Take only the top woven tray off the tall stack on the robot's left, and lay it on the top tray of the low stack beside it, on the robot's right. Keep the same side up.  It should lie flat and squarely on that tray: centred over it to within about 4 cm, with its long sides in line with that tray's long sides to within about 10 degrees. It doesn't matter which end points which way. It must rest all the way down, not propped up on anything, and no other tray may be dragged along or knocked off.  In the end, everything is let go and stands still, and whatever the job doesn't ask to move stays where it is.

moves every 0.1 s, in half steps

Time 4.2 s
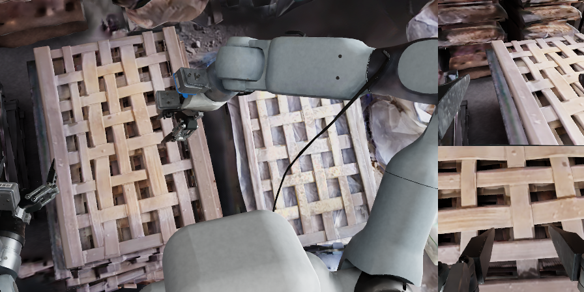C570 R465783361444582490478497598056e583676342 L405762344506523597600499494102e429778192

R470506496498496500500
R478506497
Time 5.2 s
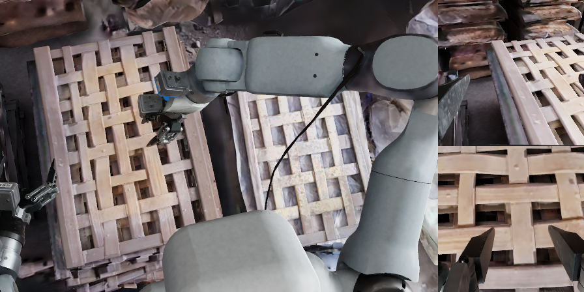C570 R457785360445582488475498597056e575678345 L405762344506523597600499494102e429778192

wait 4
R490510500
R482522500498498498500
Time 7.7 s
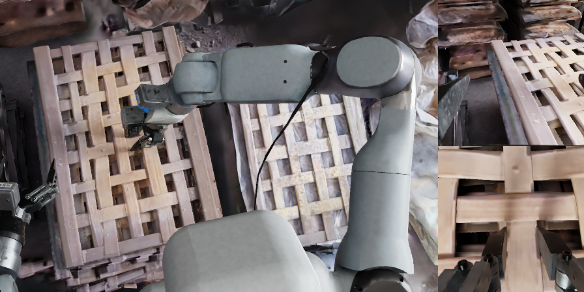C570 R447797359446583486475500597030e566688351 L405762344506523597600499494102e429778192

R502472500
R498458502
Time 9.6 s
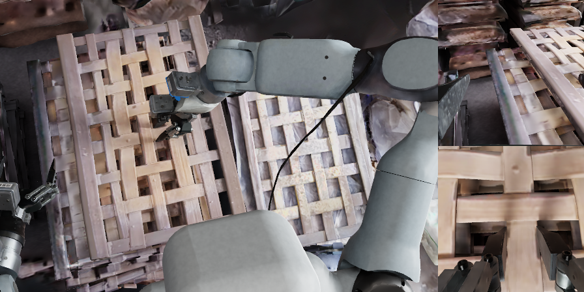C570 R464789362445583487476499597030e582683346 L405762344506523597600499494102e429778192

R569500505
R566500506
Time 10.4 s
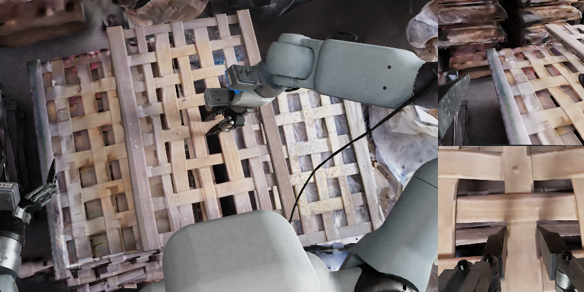C570 R493789366446583489478499598030e604681335 L405762344506523597600499494102e429778192

R566500506
R568500507
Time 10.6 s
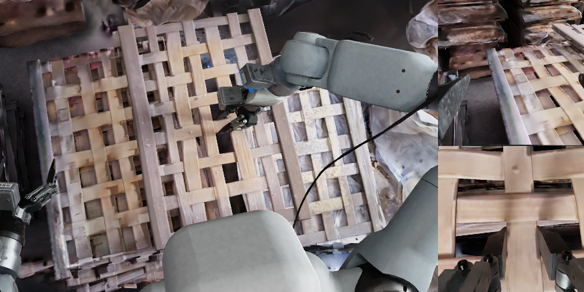C570 R499789366446583489478499597030e608682332 L405762344506523597600499494102e429778192

R568500509498502500490
R566500508
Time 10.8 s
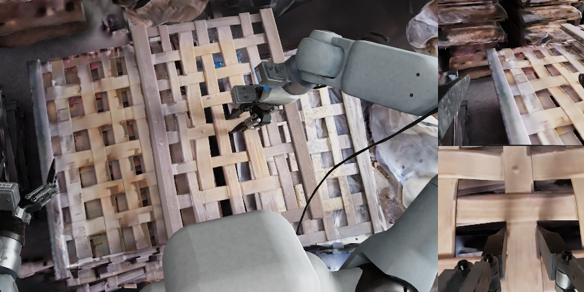C570 R506788367446583488478500598030e613682328 L405762344506523597600499494102e429778192

R569500511500504500490
R569500513e545516463
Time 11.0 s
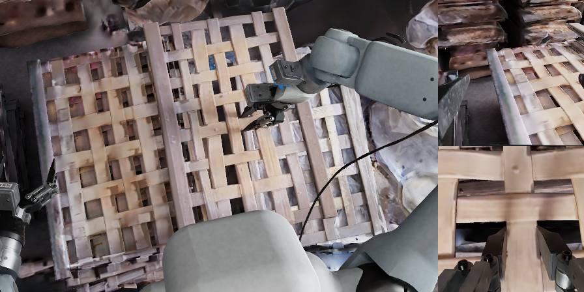C570 R514788368446583489479500598030e617684325 L405762344506523597600499494102e429778192

R567498510
R567498512
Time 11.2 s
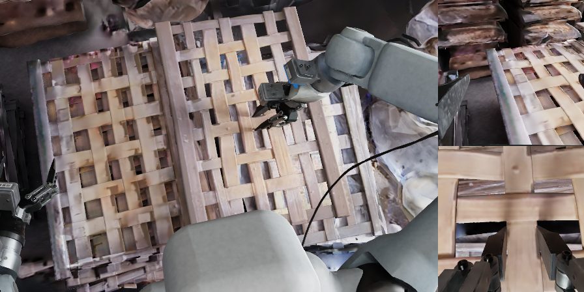C570 R520788368446583488479500598030e621685321 L405762344506523597600499494102e429778192

R566498514
R569500513500504500490
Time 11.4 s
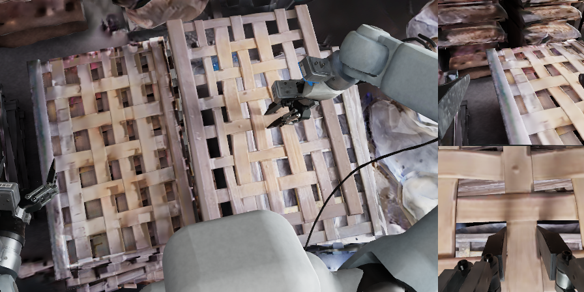C570 R527788369446583489479500598030e625687317 L405762344506523597600499494102e429778192

R571500513
R567500512
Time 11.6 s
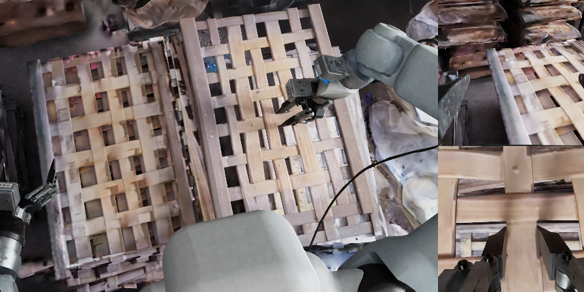C570 R534788370446583489480500598030e628688314 L405762344506523597600499494102e429778192

R566508514502504500490
R569516513
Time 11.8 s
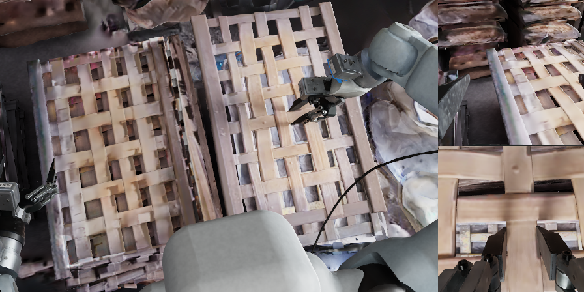C570 R541789371445583490481499598030e631690311 L405762344506523597600499494102e429778192

R565518510
R559528511
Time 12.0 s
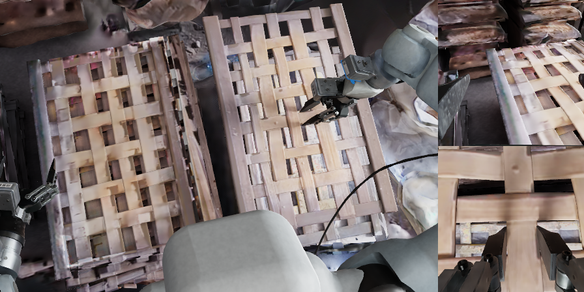C570 R547791372445583490481499598030e632692309 L405762344506523597600499494102e429778192

R557542512502502500490
R554548508
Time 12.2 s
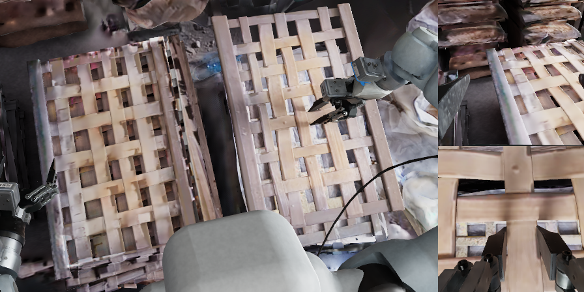C570 R553795374445583491481498598030e633694308 L405762344506523597600499494102e429778192

R542556503500504500490
R534564505
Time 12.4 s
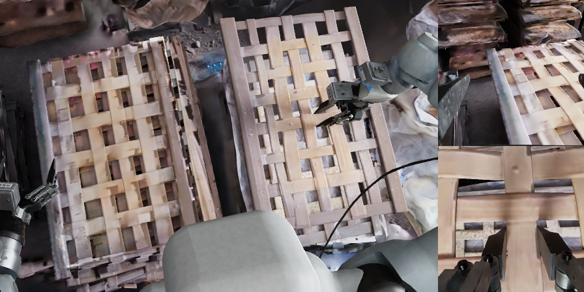C570 R556800375444583493482497598030e634696308 L405762344506523597600499494102e429778192

R531568500500502500490
R522570501502500500490
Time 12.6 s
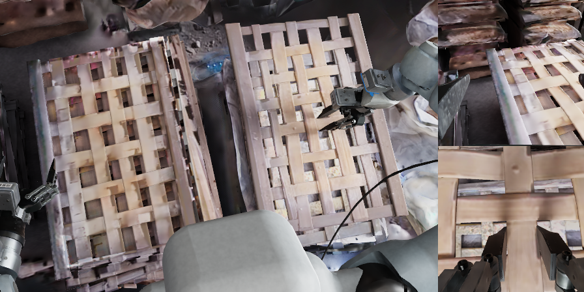C570 R559807375444582494483496598030e633697309 L405762344506523597600499494102e429778192

R512572501
R509572496
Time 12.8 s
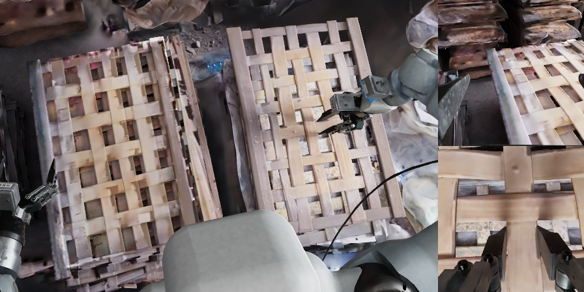C570 R560814375444582494482495598030e632698312 L405762344506523597600499494102e429778192

R509574496500500500490
R506574499e485524530
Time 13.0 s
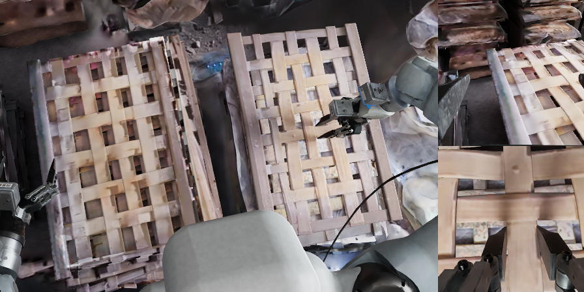C570 R560821375443582495482494598030e630700315 L405762344506523597600499494102e429778192

R505572497502500500490
R502570498
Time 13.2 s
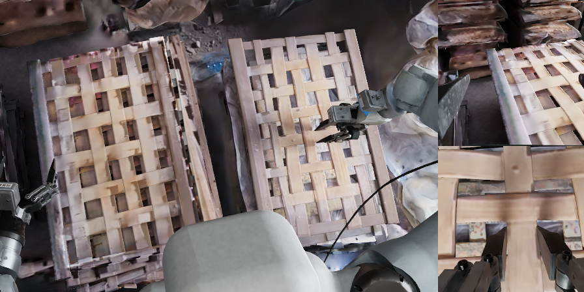C570 R561828375443582496483493598030e629703318 L405762344506523597600499494102e429778192

R504572499
R504568499500500500490
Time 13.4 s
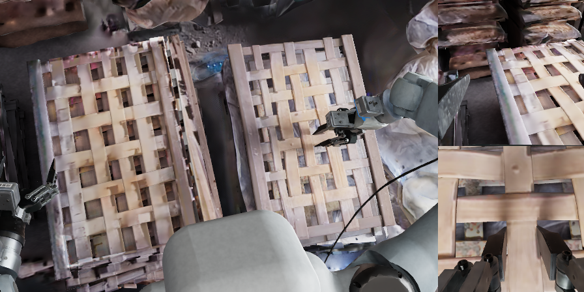C570 R561835375443582496482493598030e626706322 L405762344506523597600499494102e429778192

R504560499
R502552498
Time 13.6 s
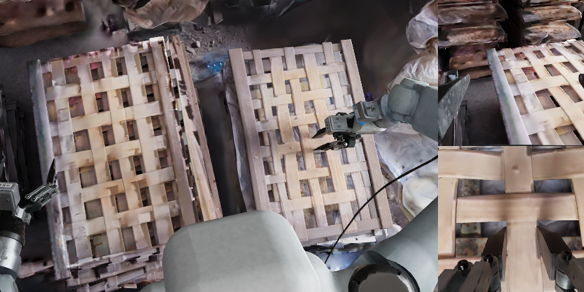C570 R561841375443582496483493598030e624708324 L405762344506523597600499494102e429778192

R502542500
R502534500
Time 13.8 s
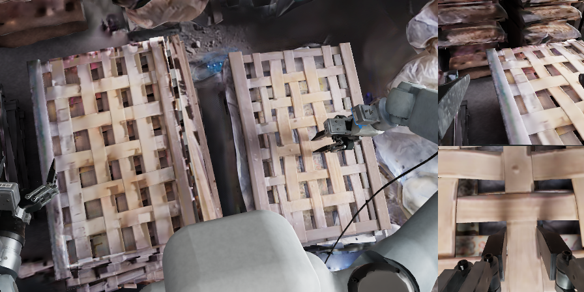C570 R561845375443582496483493598030e623710326 L405762344506523597600499494102e429778192

R500522500502500500490
R498518500
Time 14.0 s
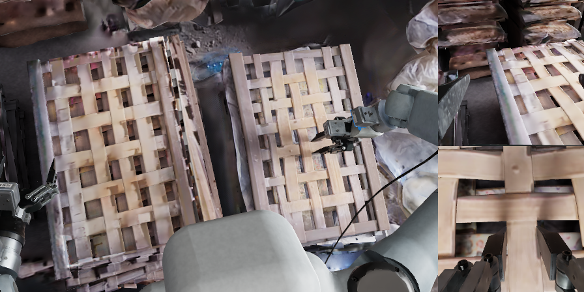C570 R561847375442582497483492598030e622711327 L405762344506523597600499494102e429778192

R498518500
R500518498
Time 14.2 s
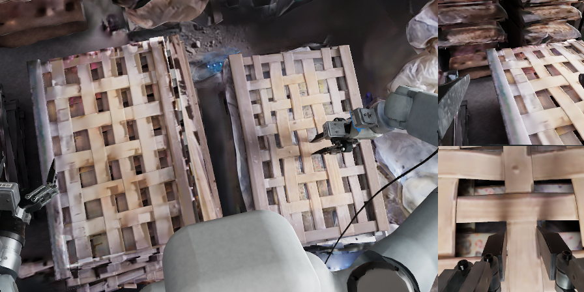C570 R561849375442582497483492598030e622712328 L405762344506523597600499494102e429778192

R500516500
R498516500
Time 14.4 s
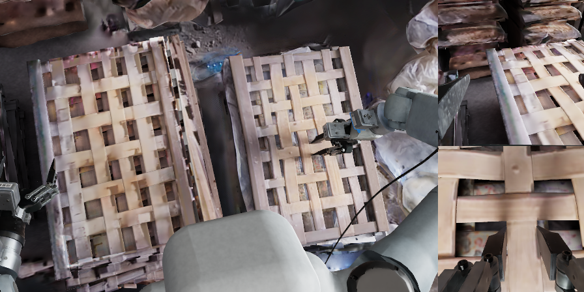C570 R562850375443582497483492598030e621713328 L405762344506523597600499494102e429778192

R498516500
R498512500
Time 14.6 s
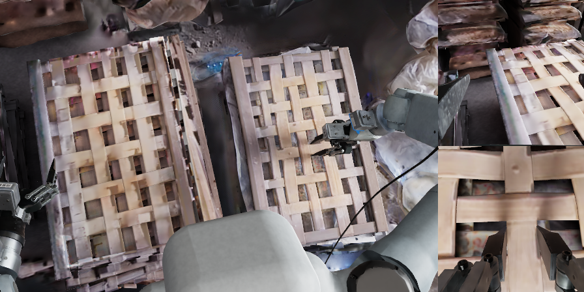C570 R562851375442582497483492598030e621714329 L405762344506523597600499494102e429778192

R498506500
hold
